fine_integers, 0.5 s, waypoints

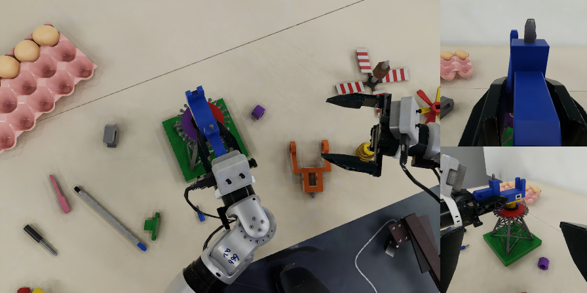R 287 -171 194, 49 87 -5, 87 -49 -1, 81. L 357 -6 151, 100 6 1, 6 -100 1, 28. Camera 141 53 829, 26 -9 -96, -33 -94 0
28690,-17120,19419,-16205,-9443,-15334,8133,35659,-595,15106,-21831,-757,-22059,2788

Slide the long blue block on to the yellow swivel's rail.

28675,-17098,19419,-16202,-9423,-15333,8175,36637,-483,15099,-21749,-763,-22030,0
